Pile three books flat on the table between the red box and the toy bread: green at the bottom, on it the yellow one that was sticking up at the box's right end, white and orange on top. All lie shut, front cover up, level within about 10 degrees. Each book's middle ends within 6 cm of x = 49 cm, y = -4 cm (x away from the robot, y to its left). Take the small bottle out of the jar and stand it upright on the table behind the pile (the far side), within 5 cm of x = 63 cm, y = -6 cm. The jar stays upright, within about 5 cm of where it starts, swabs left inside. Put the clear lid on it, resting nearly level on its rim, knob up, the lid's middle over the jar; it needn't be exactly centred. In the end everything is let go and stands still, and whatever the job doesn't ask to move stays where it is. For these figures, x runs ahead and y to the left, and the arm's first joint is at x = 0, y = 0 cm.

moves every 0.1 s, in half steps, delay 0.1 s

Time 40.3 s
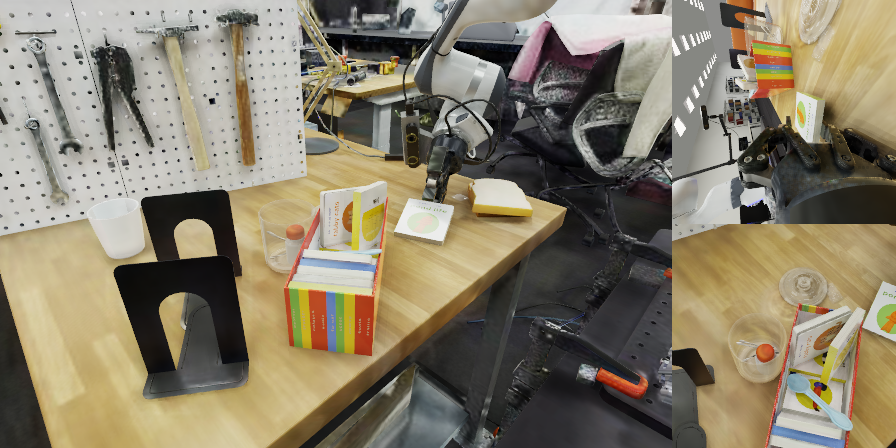C529 R543586417460542418518591538049e585475390

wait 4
R502498496
R504498497
R503496499
R503496499
R502496501
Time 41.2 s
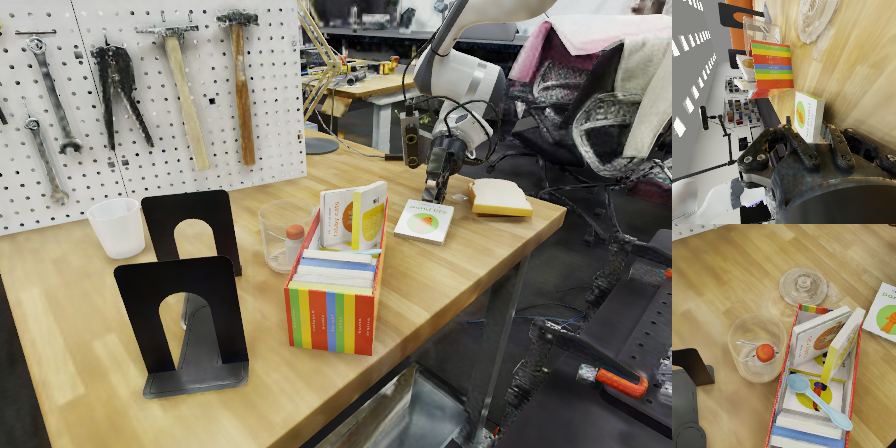C529 R543586417460542418518591538049e585474389

hold
hold
hold
hold
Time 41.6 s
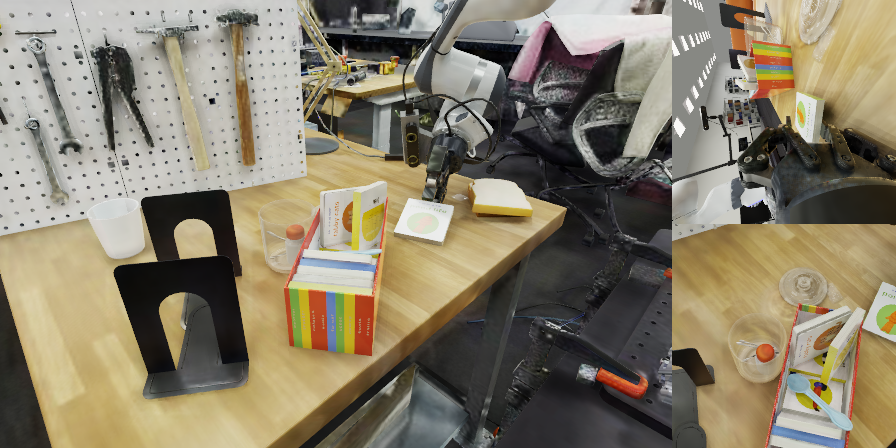C529 R543585417460542418518591538049e585474389

hold
R512500520
R522498539
R529488556504494502500
R533476570506490506500
R528458554513478509500
R521446534520466513500
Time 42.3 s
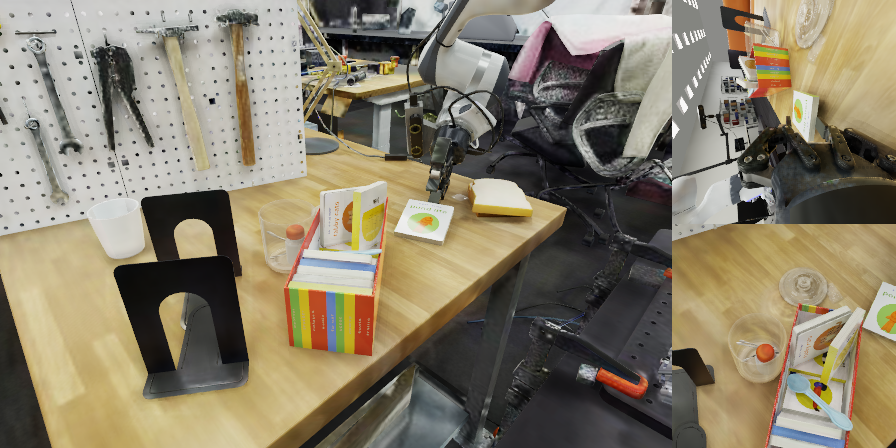C529 R546583424461546420518589542049e586473390

R509440509527458517500
R500430496529454518500
R492432482532454517500
R488440471534456516500
